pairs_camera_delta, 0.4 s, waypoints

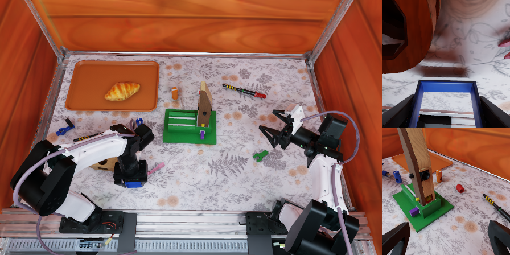R 252 -23 867, -72 -46 51, 67 -64 37, 77. L -198 195 932, 0 69 72, 100 -6 6, 54. Camera 957, 3 -48 -88

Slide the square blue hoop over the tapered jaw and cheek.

R: rotation rx=+0.0 ry=+0.0 rz=+0.0 grip=+1 | L: position x=+55 y=-88 z=-68 rotation rx=+15.9 ry=+21.1 rz=+7.7 grip=-41
